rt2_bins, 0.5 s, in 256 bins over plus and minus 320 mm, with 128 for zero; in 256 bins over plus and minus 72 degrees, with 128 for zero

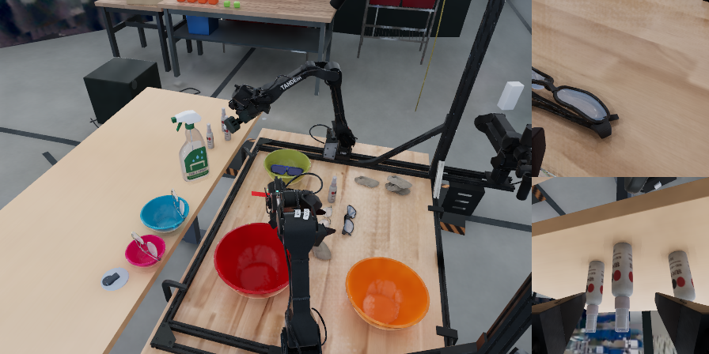R 466 -401 135, 67 -24 -71, 33 94 -1, 73. L 5 34 108, -78 -45 -43, -51 86 1, 79. Camera -33 887 981, 21 -74 -64, -96 -27 0

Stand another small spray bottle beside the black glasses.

0 130 127 127 128 128 128 39 128 128 129 126 128 127 1
